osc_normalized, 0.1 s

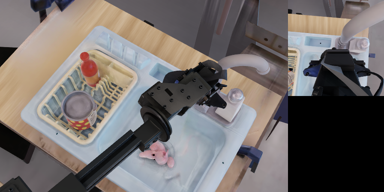R 389 -63 159, 40 6 -91, 11 -99 -2, 22. Camera 110 -136 738, 35 24 -91, 56 -83 0

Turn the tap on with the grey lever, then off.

[-0.001, 0.001, -0.002, 0.000, 0.000, 0.000, 0.11]
